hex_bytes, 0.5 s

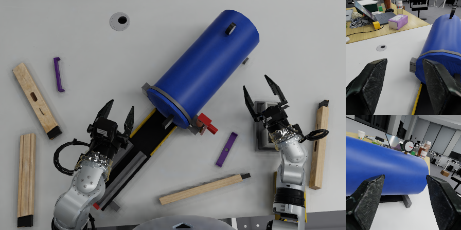R 193 695 234, -44 -12 89, 87 -32 38, 49. L -108 643 165, 29 26 92, 95 4 -31, 41. Camera 839, 0 97 23, 100 0 0

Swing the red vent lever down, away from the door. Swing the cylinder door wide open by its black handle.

9005586079D97A340982970A9F270E523507942805
